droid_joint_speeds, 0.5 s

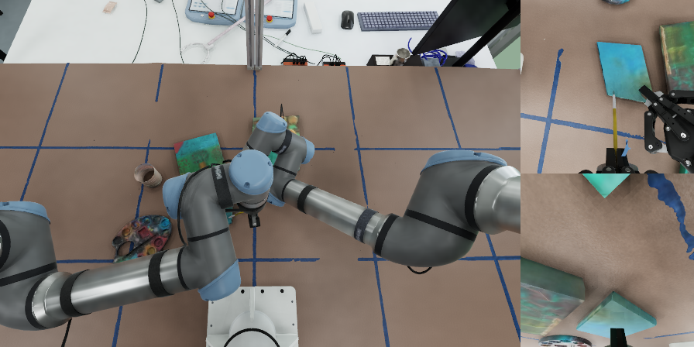R joints 33 -24 29 -23 155 129, 386 91 41, -56 49 -67, -65 -76 0, 0. L joints -22 -139 -97 -77 -104 -174, 337 7 132, 0 2 -100, 99 16 0, 5. Camera 194 -4 829, 34 -2 -94, -1 -100 2

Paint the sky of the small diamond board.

[0.01, -0.02, 0.07, -0.05, 0.01, -0.01, 1.00, 0.00, 0.00, -0.01, 0.01, 0.00, 0.00, 1.00]
